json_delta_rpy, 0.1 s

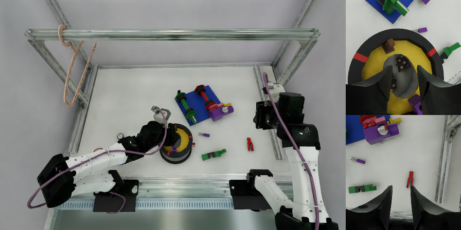R 220 -303 271, 74 7 -66, 9 -100 0, 30. L 214 36 144, 64 -59 -50, -46 -81 36, 39. Camera -167 16 969, 51 3 -86, -1 -100 -4

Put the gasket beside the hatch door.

{"left": {"position": {"x": -0.7, "y": 1.6, "z": 0.6}, "rotation": {"roll": 0.8, "pitch": 0.3, "yaw": 0.0}, "grip": 0.44}}
